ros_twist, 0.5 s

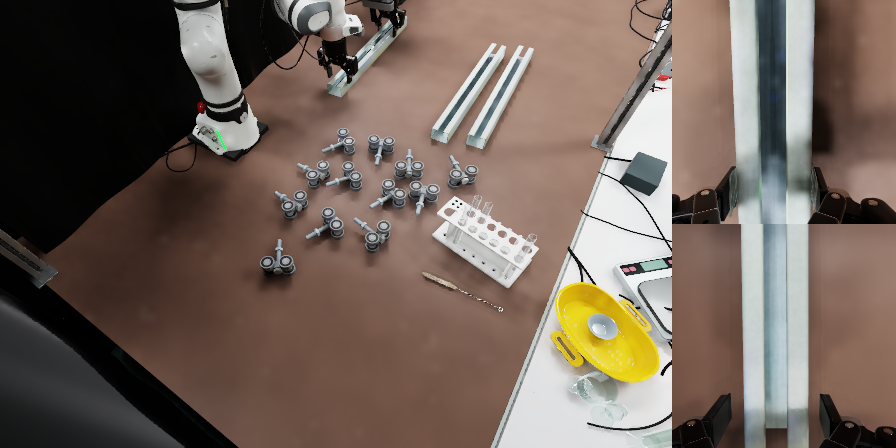R 146 -143 43, 0 10 -100, 100 2 0, 72. L 138 215 28, 1 0 -100, -100 -1 -1, 57. Camera 843 -1145 870, -36 46 -81, 84 54 -7

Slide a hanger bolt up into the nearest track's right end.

right_twist: {linear: {x: 0.118, y: -0.114, z: 0.102}, angular: {x: 0.19, y: 0.00, z: 0.12}}
right_gripper: {position: 0.036}
left_twist: {linear: {x: 0.000, y: 0.000, z: 0.000}, angular: {x: 0.00, y: 0.00, z: 0.00}}
left_gripper: {position: 0.030}
